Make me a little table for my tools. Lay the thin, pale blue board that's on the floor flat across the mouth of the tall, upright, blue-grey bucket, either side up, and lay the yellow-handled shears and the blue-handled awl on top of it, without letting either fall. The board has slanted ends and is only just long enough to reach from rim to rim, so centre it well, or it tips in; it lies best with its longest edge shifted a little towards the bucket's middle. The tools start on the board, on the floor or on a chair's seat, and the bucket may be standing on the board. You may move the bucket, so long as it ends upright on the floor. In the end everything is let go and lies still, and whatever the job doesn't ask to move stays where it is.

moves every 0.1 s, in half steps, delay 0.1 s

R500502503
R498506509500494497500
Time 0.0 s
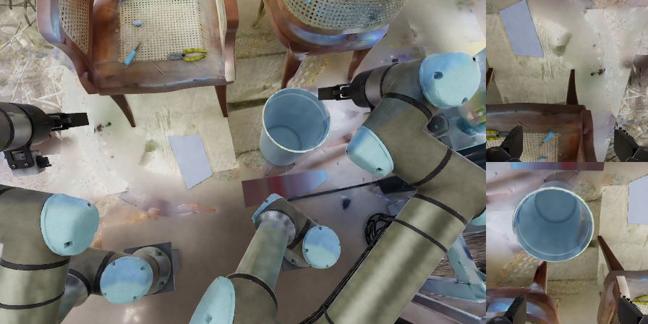C573 R569644340491588546401498484088 L406645316491589545401498484088

R496512517499484494500
R495518529499474492500
R492526539497468490500
R487532548499462489500
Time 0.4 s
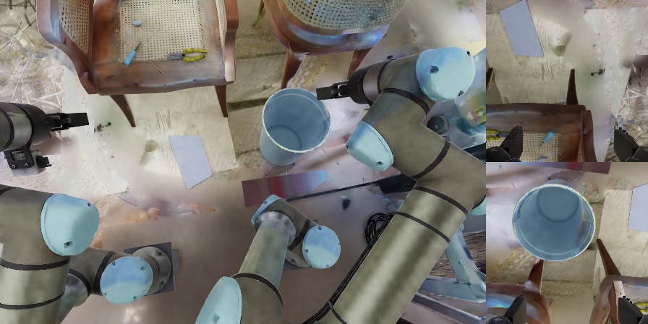C573 R568646344489589545404502473088 L406645316491589545401498484088

R482540555498454486500
R474548561500448484500
R465560567499442482500
R455566572499436482500
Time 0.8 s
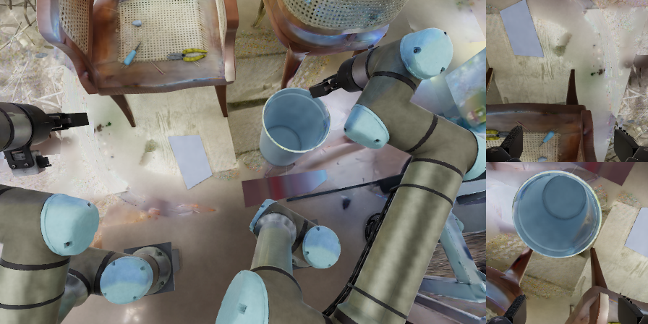C573 R564654354485590540417510446088 L406645316491589545401498484088

R446578574501430480500
R435588576501426480500
R424598573503424480500
R412608568502420481500
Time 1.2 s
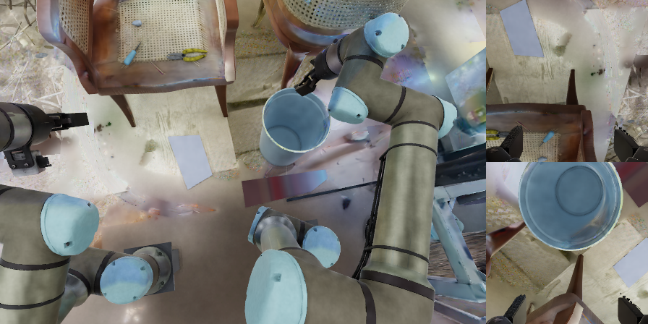C573 R554669368480592532450519415088 L406645316491589545401498484088

R400616561503416480500
R389626552503414480500
R382632542505414481500
R375638531505414484500
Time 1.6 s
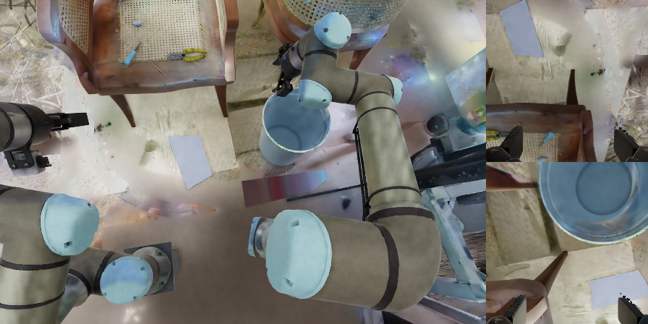C573 R535690378477595523503524403088 L406645316491589545401498484088

R370642519505412484500
R367646504506412487500
R367648491506414487500
R369648475506416489500
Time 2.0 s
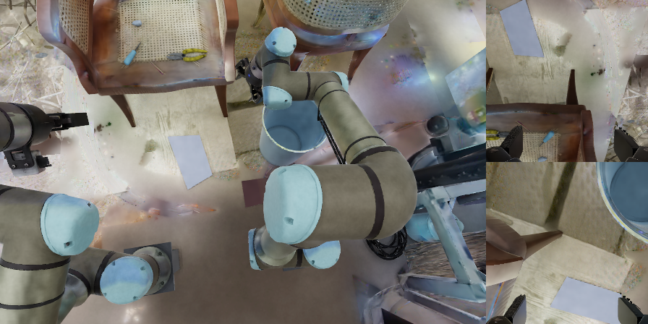C573 R512717381476596513557524421088 L406645316491589545401498484088

R373648463506418489500
R381644454506420489500
R390640443505424491500
R399632437505428491500
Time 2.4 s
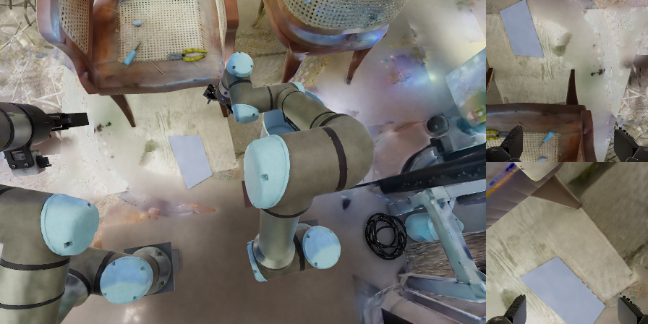C573 R489743374479598504590521462088 L406645316491589545401498484088

R410624433505432494500
R420612434504438495500
R433600434502444497500
R443590437501452496500
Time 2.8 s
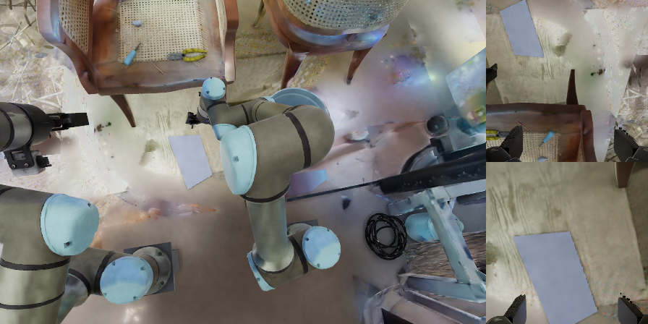C573 R472765362482598498598518503088 L406645316491589545401498484088

R454576445502460497500
R465562454502468497500
R476544466501476498500
R486528479501486498500
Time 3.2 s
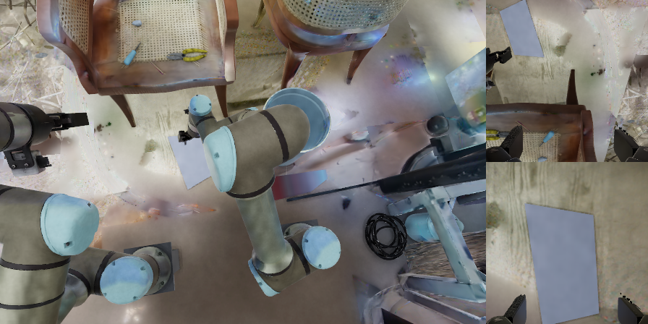C573 R464779352485599496595516527088 L406645316491589545401498484088

R495512491
R498504499
hold
hold
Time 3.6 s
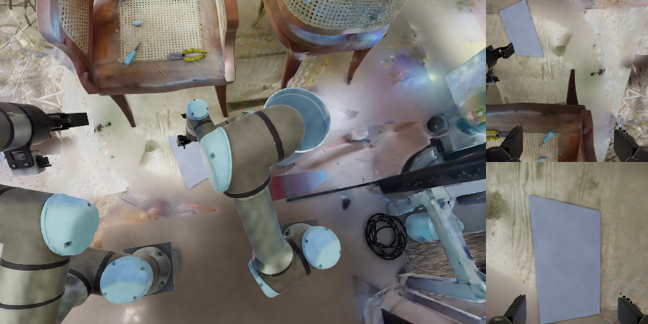C573 R463781350485599495594515531088 L406645316491589545401498484088

hold
R495512509
R488544531
R480588561
R476632581
R475662585500498500500
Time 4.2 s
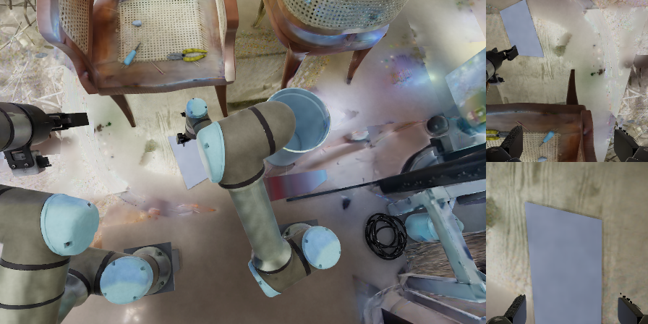C573 R461791357485599495594515532088 L406645316491589545401498484088

R482678577
R490674561
R495646542
R497596523497498500500
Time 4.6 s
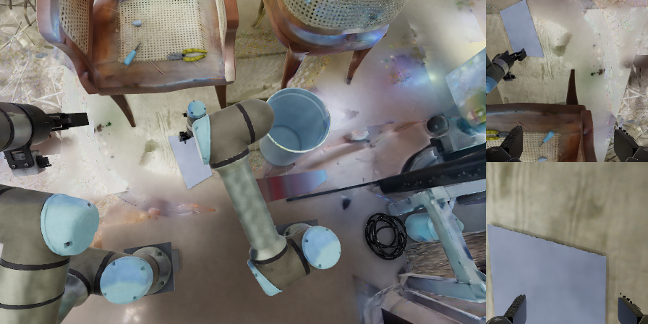C573 R457822371485599495593515532088 L406645316491589545401498484088

R500544510
R502510501
hold
hold
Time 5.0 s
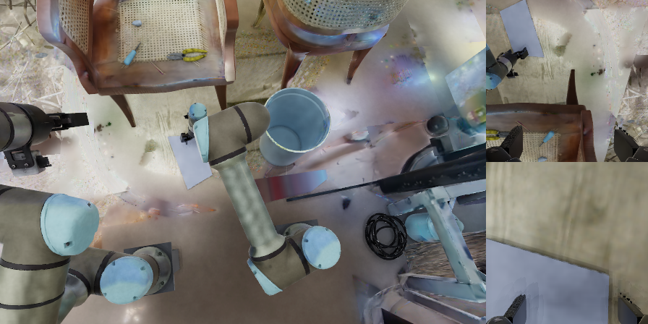C573 R457831373485599494593516533088 L406645316491589545401498484088

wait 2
R500502500
R500504500
R500506500
R500508500
R500508500
R500504500
hold
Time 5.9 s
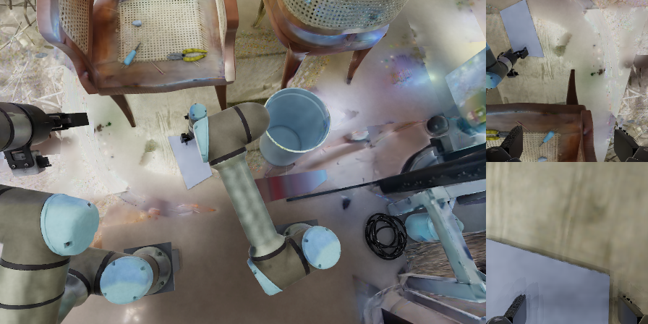C573 R457832373485599494593516533088 L406645316491589545401498484088

hold
hold
hold
hold
hold
R500502500
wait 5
R500502500
R500504500
hold
hold
hold
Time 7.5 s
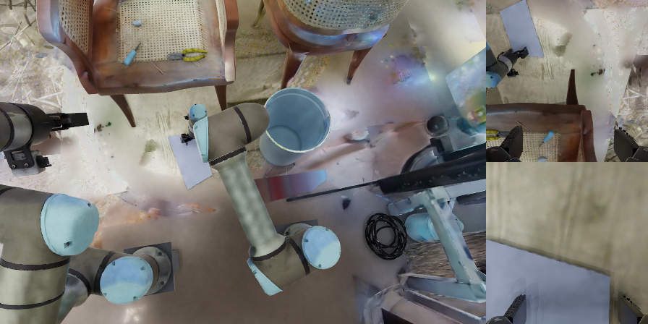C573 R457833373485599494593516533088 L406645316491589545401498484088

hold
hold
R500502500
hold
hold
hold
hold
R500502500
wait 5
R500502500
R500504500
hold
hold
hold
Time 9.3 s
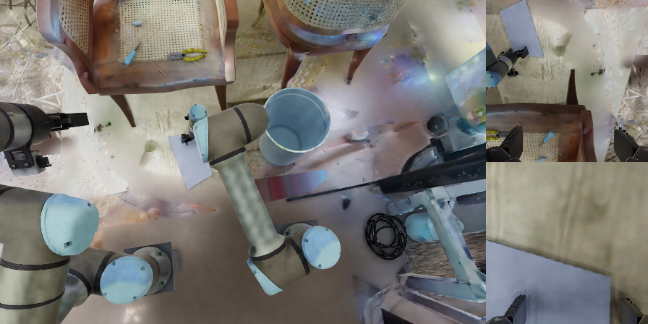C573 R457834373485599494593516533088 L406645316491589545401498484088

hold
hold
R500502500
hold
hold
hold
hold
hold
R500502500
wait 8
R501500498
R501496498
R489494494
R479494491
R475494493
R474494494503496500500
R472496493501492498500
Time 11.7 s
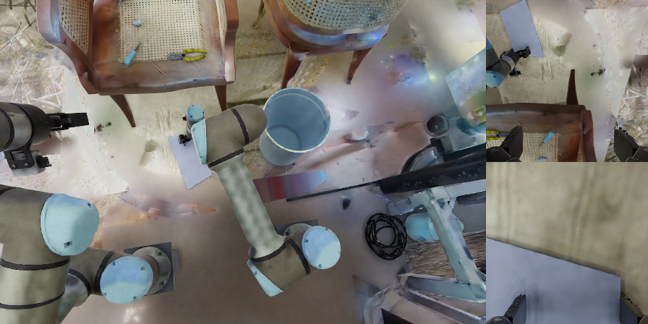C573 R454833372485599494593516533088 L406645316491589545401498484088

R466498491500488500500
R472500493500490500500
R472500490500490500500
R472500488500488500500
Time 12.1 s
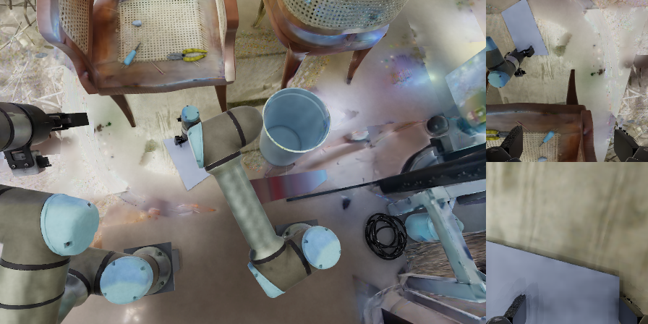C573 R449833370486599494591515539088 L406645316491589545401498484088

R469500488500486500500
R473500489500488500500
R473500489500490500500
R473500486500490500500
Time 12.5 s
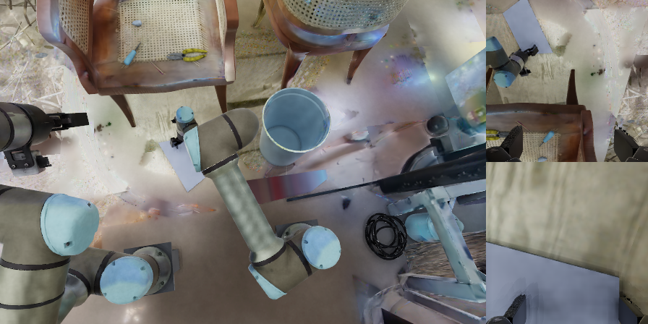C573 R444833369486599493588515546088 L406645316491589545401498484088

R468500485500488500500
R474500487500490500500
R474500487500490500500
R474500484500488500500
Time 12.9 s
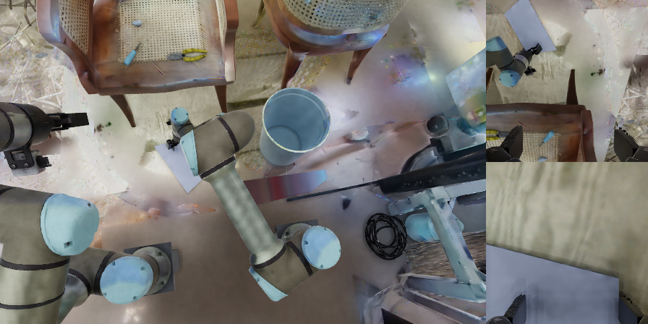C573 R439833367487599492584515551088 L406645316491589545401498484088

R470500483500486500500
R476500486498490499500
R474500484498490499500
R472500483500490500500
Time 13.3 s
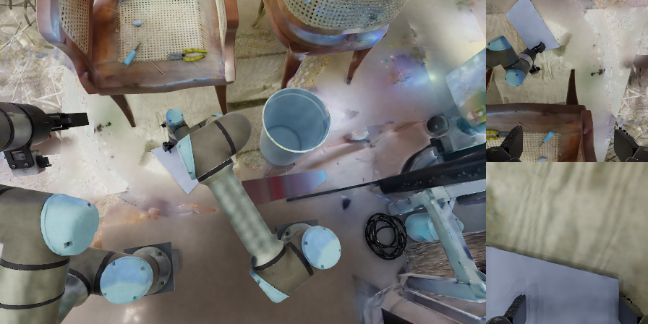C573 R434833364488599491581515557088 L406645316491589545401498484088

R471502482500488500500
R477500484500490500500
R477500484499488502500
R477500481499488502500
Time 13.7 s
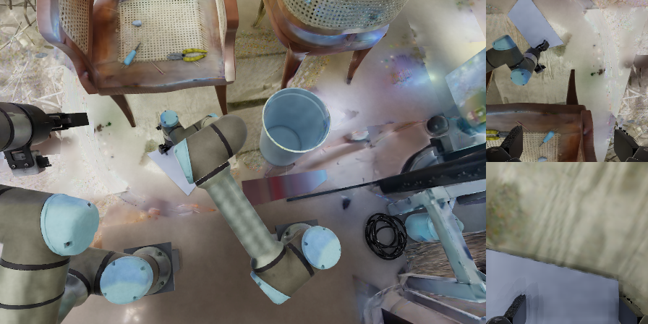C573 R430833361488599490577515563088 L406645316491589545401498484088

R471500479500488500500
R477500481500490500500
R477500481500490500500
R478500480500488500500
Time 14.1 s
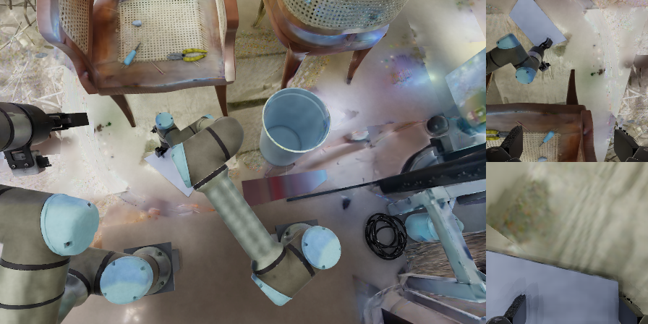C573 R425833358489599489572516568088 L406645316491589545401498484088

R473500476500488500500
R479500481500490500500
R479500481500490500500
R476500478500488500500
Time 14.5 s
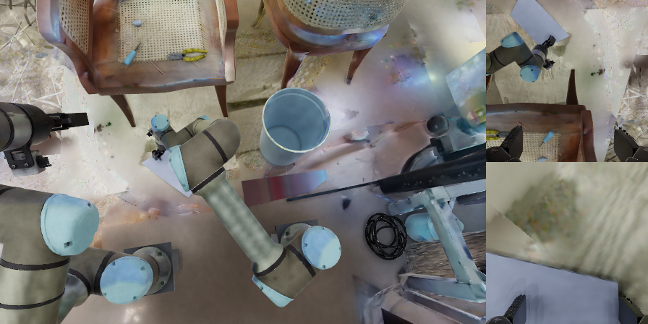C573 R421833355489599489567516572088 L406645316491589545401498484088

R476500476498486499500
R481500479498490499500
R481500479500490500500
R479500475500490500500
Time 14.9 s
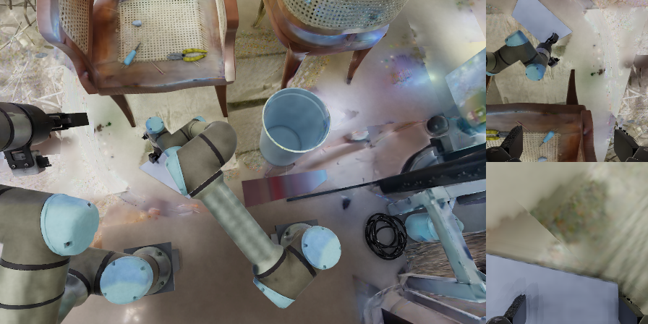C573 R418833351490599487562516577088 L406645316491589545401498484088

R476500473500488500500
R480500477500490500500
R482500478500488500500
R480500477500488500500
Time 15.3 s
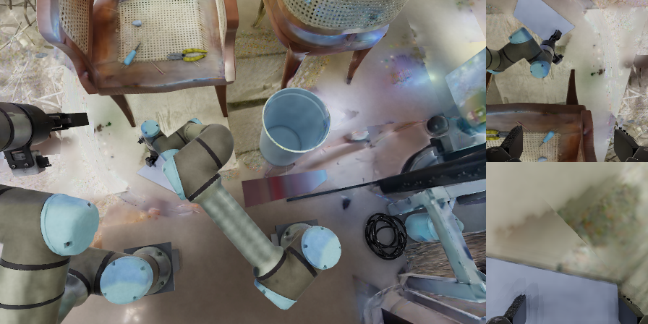C573 R414833347491599487556516581088 L406645316491589545401498484088

R478500473500488500500
R483502476500490500500
R495492493500494500500
R504482508
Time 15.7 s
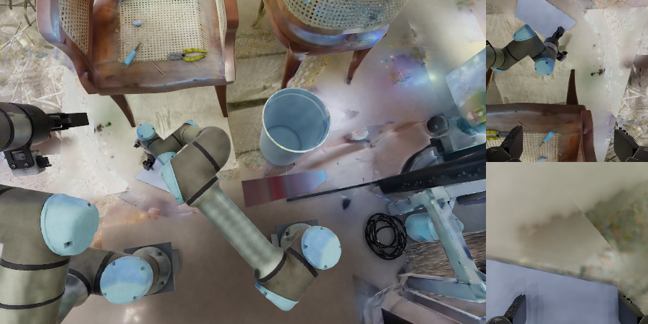C573 R411833343492599487551516585088 L406645316491589545401498484088

R509444517
R506410518
R503428512
R501466506
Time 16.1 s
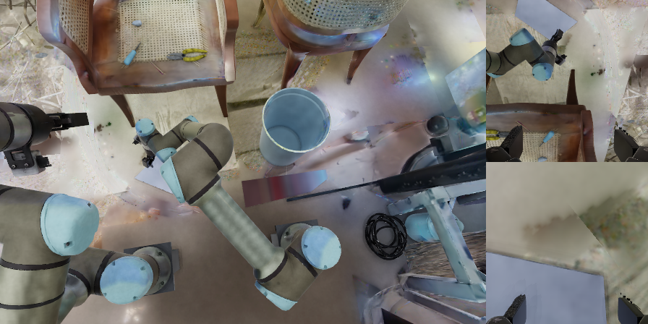C573 R412824345492599486550516585088 L406645316491589545401498484088

R499496502
hold
R499496502
R499496502
R499496502
R499496502
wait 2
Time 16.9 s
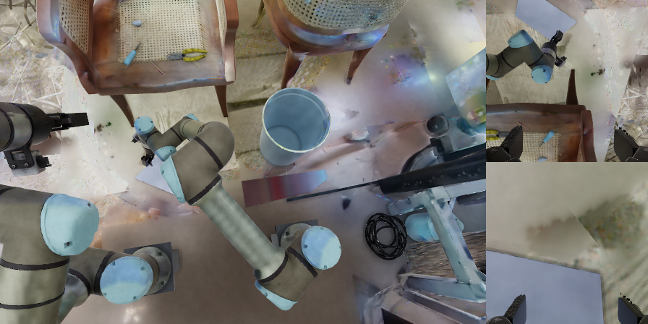C573 R412821345492599486550516585088 L406645316491589545401498484088

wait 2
R510468503501516496500
R519434505502532491500
R529410508503542490500
R534414509505542491500
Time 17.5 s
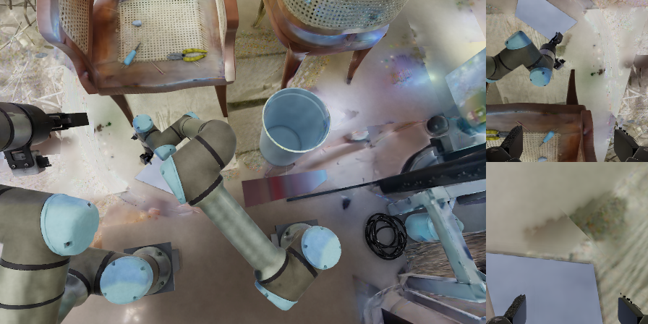C573 R414814346494599488561513578088 L406645316491589545401498484088

R541418510505542491500
R541420512505544491500
R546424513505544491500
R548428513506544492500
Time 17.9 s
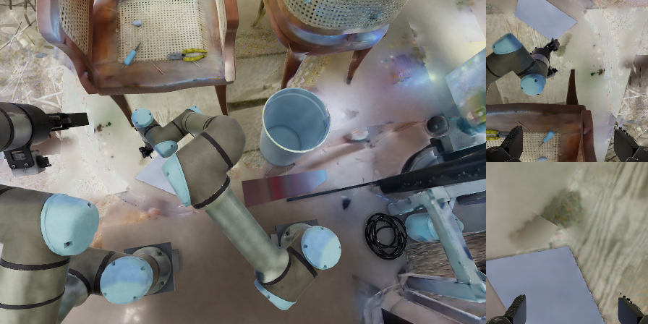C573 R421799348497600493580507559088 L406645316491589545401498484088

R551432513506544492500
R551436513505544494500
R553446514505544494500
R554454512507542495500
